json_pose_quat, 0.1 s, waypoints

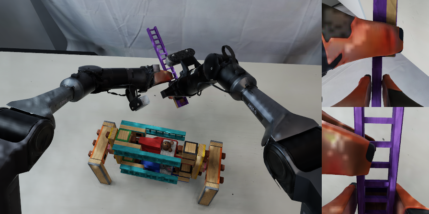R 457 -34 146, 30 42 -86, 56 -80 -19, 32. L 481 -5 182, 34 -89 -31, 30 42 -86, 10. Camera -7 -9 758, 55 3 -83, 5 -100 0
{"right": {"position": [0.457, -0.034, 0.146], "rotation": [0.166, -0.926, -0.265, -0.212], "gripper": 0.032}, "left": {"position": [0.481, -0.005, 0.182], "rotation": [0.233, 0.033, 0.809, -0.538], "gripper": 0.010}}

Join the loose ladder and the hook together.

{"right": {"position": [0.454, -0.038, 0.154], "rotation": [0.163, -0.924, -0.270, -0.214], "gripper": 0.046}, "left": {"position": [0.481, -0.005, 0.181], "rotation": [0.237, 0.031, 0.808, -0.538], "gripper": 0.000}}
